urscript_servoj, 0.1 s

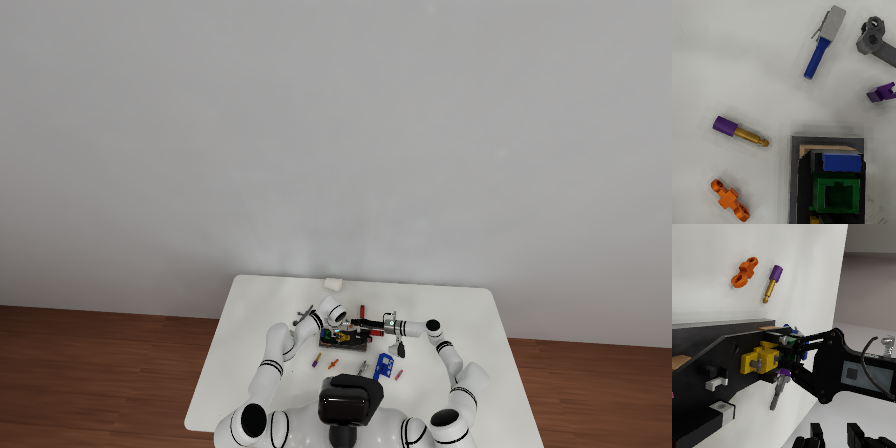R joints 33 95 -118 -48 131 58 -207, 402 -41 174, 23 88 -41, -10 44 89, 24. L joints -73 -116 119 44 -52 -80 -138, 376 46 83, 1 -7 -100, 100 -5 1, 13. Camera -51 22 1338, 66 3 -75, 4 -100 0
servoj([0.5795, 1.6610, -2.0542, -0.8382, 2.2797, 1.0137, -3.6072]) # right
rq_move(156) # right
servoj([-1.2822, -2.0224, 2.0699, 0.7601, -0.9063, -1.4021, -2.4014]) # left
rq_move(203) # left

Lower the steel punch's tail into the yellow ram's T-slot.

rq_move(152) # right
servoj([-1.2821, -2.0224, 2.0679, 0.7585, -0.9054, -1.4022, -2.4014]) # left
rq_move(150) # left
